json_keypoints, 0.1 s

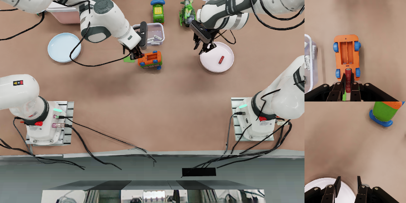R 312 -259 85, -23 23 -95, 82 57 -6, 37. L 277 46 113, -1 -31 -95, -100 6 -1, 13. Camera -242 -14 1030, 28 0 -96, -2 -100 -1
{"right": {"points": [338.8, -287.2, 198.0, 288.3, -275.3, 86.2, 334.8, -243.0, 83.0]}, "left": {"points": [278.2, 83.2, 227.2, 260.4, 47.4, 112.9, 293.5, 45.5, 113.1]}}

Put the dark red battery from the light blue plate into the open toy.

{"right": {"points": [314.2, -352.9, 204.1, 279.5, -369.0, 87.0, 316.4, -327.3, 83.6]}, "left": {"points": [277.1, 83.2, 228.4, 265.7, 46.8, 114.2, 285.8, 45.7, 114.3]}}
